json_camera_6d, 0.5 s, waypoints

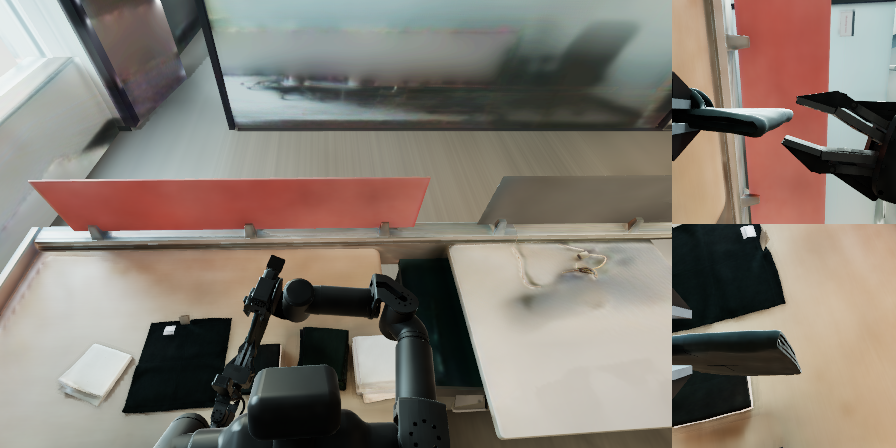R -247 278 1039, -32 53 78, 92 37 12, 35. L -273 384 1070, 23 -76 62, 97 19 -13, 10. Camera 1277, 2 -63 -78
{"right": {"position": [-0.247, 0.278, 1.039], "rotation": [0.228, -0.759, 0.610, 0.920, 0.373, 0.119], "gripper": 0.035}, "left": {"position": [-0.273, 0.384, 1.070], "rotation": [0.020, -0.628, -0.778, 0.974, 0.188, -0.126], "gripper": 0.010}}

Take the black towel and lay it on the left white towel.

{"right": {"position": [-0.219, 0.260, 1.018], "rotation": [0.229, -0.761, 0.607, 0.919, 0.374, 0.122], "gripper": 0.036}, "left": {"position": [-0.277, 0.384, 1.070], "rotation": [0.027, -0.635, -0.772, 0.975, 0.185, -0.118], "gripper": 0.000}}
